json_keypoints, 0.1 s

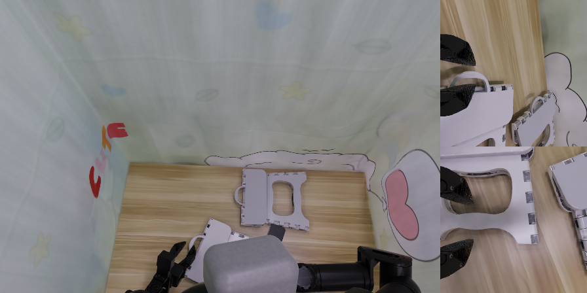R 160 -72 65, 2 6 -100, -35 -94 -6, 56. L 229 175 66, 72 -32 -61, -35 -94 8, 29. Camera 65 39 1276, 43 3 -90, 5 -100 -1
{"right": {"points": [158.0, -79.1, 184.7, 173.3, -36.8, 67.1, 146.6, -108.2, 62.8]}, "left": {"points": [142.1, 212.7, 139.1, 220.6, 151.6, 67.6, 237.6, 197.5, 63.9]}}

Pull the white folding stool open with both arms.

{"right": {"points": [155.4, -78.4, 182.7, 170.6, -36.4, 65.0, 144.3, -107.2, 60.7]}, "left": {"points": [142.3, 212.9, 139.2, 220.8, 152.0, 67.6, 237.6, 197.3, 63.9]}}
